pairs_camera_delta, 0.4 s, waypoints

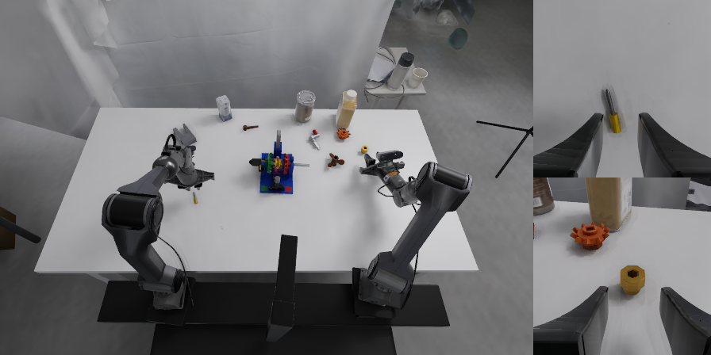R 400 -80 1084, -17 -61 77, 98 -14 11, 39. L -248 29 983, -3 40 92, 100 -7 6, 23. Camera 927, 2 -52 -85

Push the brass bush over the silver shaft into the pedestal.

R: position x=+0 y=+0 z=+0 rotation rx=+0.0 ry=+0.0 rz=+0.1 grip=+1 | L: position x=-4 y=+18 z=-14 rotation rx=-6.0 ry=-2.4 rz=-5.8 grip=-1
